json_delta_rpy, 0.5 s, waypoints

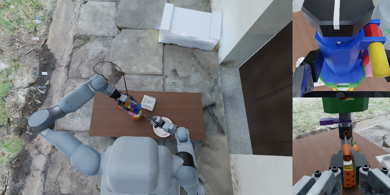R 312 -24 332, 45 86 -25, 88 -47 -1, 13. L 346 57 464, -33 -73 -60, -91 42 -1, 65. Camera 70 -38 1529, 31 1 -95, 3 -100 0

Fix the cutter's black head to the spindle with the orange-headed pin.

{"right": {"position": {"x": 12.3, "y": 8.4, "z": -3.7}, "rotation": {"roll": 0.8, "pitch": 0.2, "yaw": 3.6}, "grip": 0.00}, "left": {"position": {"x": 0.2, "y": 1.9, "z": -4.7}, "rotation": {"roll": 0.6, "pitch": 0.1, "yaw": 0.3}, "grip": 0.59}}
